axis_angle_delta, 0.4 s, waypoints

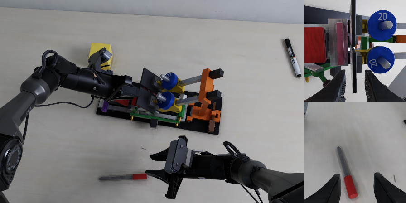R 200 3 86, 6 87 -50, 98 -15 -15, 39. L 373 79 149, 13 -77 -63, -6 -64 77, 24. Camera -1 -14 951, 40 4 -91, 10 -99 0

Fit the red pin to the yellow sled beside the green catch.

right position: -0.8 0.0 -3.0; rotation: -0.12 -0.36 0.93 12.2; gripper: 4.0
left position: 0.0 0.0 0.0; rotation: 0.20 0.36 -0.91 0.1; gripper: 2.5
